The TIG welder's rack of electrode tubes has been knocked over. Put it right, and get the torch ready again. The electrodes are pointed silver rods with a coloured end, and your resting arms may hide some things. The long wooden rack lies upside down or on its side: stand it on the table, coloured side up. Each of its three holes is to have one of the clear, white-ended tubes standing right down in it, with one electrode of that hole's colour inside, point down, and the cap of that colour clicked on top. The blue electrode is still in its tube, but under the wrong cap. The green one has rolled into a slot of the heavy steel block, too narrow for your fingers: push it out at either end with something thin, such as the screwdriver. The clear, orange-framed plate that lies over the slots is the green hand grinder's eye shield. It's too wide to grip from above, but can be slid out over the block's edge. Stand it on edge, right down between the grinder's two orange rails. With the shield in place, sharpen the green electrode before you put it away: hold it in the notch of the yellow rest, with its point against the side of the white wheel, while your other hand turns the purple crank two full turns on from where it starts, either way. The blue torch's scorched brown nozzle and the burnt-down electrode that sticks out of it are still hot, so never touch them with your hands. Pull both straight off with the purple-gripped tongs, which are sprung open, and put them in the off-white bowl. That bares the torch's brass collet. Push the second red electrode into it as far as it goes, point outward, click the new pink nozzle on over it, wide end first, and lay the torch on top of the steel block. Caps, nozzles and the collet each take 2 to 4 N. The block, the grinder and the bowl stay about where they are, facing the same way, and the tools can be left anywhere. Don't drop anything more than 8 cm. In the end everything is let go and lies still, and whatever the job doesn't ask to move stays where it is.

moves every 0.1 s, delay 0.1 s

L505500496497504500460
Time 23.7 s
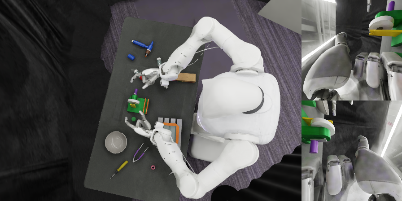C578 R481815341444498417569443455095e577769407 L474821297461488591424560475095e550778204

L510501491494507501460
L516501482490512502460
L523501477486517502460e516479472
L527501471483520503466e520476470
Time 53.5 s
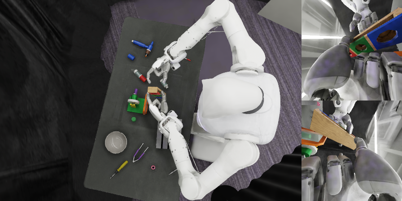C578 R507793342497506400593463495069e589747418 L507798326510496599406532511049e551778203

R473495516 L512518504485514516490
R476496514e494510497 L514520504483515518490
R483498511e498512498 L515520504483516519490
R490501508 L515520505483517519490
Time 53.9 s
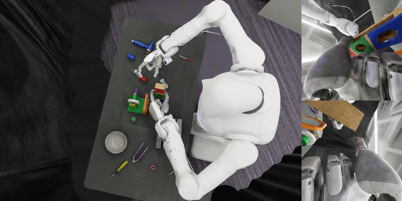C578 R497791348497506400593463495069e585748417 L512805328526520594404514524049e547774204

R495499503 L514520505483516519490
L514521505483516519490
L515521505483516518490
Re505508501 L515520505483516519490
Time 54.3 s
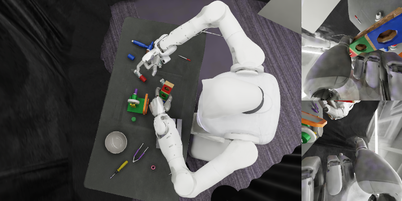C578 R494791350497506400593463495069e584750416 L518814330538553576412496546049e541768208

Re506509501 L515520505483517519490
R501502500 L515520505483517519490
L514521505483516519490
L515521505483516519490
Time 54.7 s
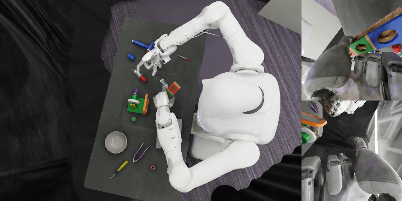C578 R494791350497506400593463495069e586752417 L525823332534580549429488569048e535761216

L515520505484516518490
L515519505484516518490
Re505507501 L513518505485514516490
Re505508501 L512516505488512514490
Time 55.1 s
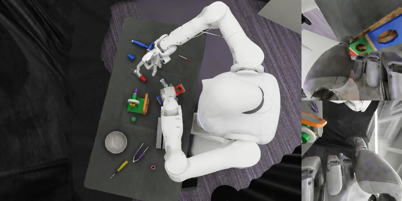C578 R494791350497506400593463495069e586752417 L533834335514598516454492588048e529756230

L508518503491508510490
L505521502494505507490
L503518501497503503490
L502513500
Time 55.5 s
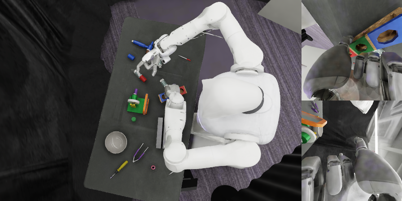C578 R494791350496506400593463494069e587754417 L536841336502600504464497593048e527755239

L501506500
Re503504500
Re503504500
hold
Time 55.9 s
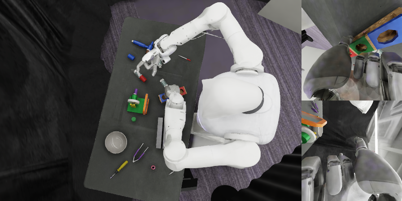C578 R494791350497506400593463495069e587755417 L536845336502600503465498594048e528756241

hold
hold
L500506501
L500513501501500501490
L501513500
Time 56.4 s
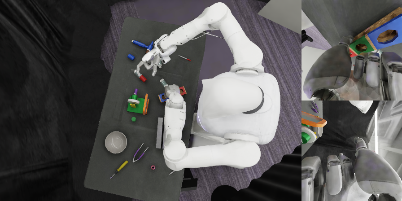C578 R494791350497506400593463495069e587755417 L536846336502600503465498594048e528757241

L501510500
L500505500
hold
hold
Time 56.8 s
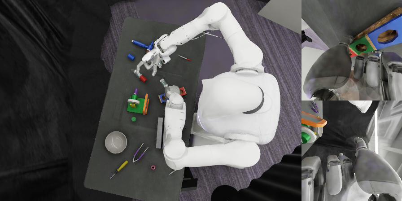C578 R494791350497506400593463495069e587755417 L537850336501600503465497594048e528759242

hold
L500500500500500500526
L500500500500500500526
L500500500500500500519
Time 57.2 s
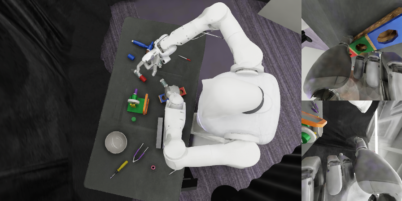C578 R494791350497506400593463495069e587755417 L537850336501600503465497594056e528759242

hold
hold
hold
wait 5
R501503503504499501471 L500493500
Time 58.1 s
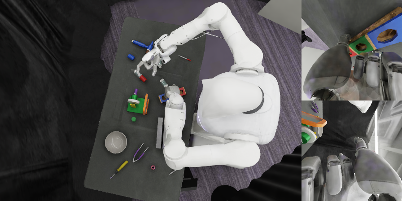C578 R494791350497506400593463495069e588755417 L537850336501600504465497594067e528759242

R503506506508498501471 L500486500
R505510511514497502491 L499480499
R507513514520495503500 L499477499
R508516517525494503500 L498482500
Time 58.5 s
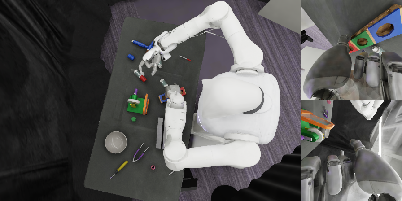C578 R497795353501523403594466493041e589753418 L537843336501600504466497594067e528756240

R508518519527494504500 L499488500
R509519520528493504500 L499494499
R510519519529493504500 L499499499
R509518519528493504500
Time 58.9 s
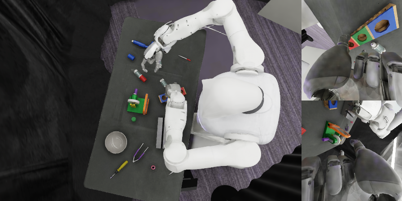C578 R501804361508562422597476490041e592748419 L537838336501600504466497594067e527753239

R509519520528493504500
R509519520528493504500
R509518519528493504500
R509519519528493504500
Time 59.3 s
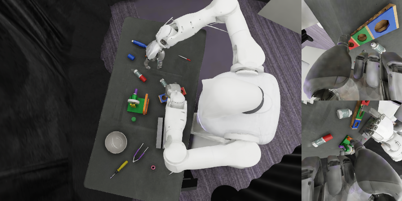C578 R505814369510590457599486493041e594745420 L537838336501600504466497594067e527753239

R510519519528493504500
R510519519528493504500
R509519519528493504500
R509519518528493504500
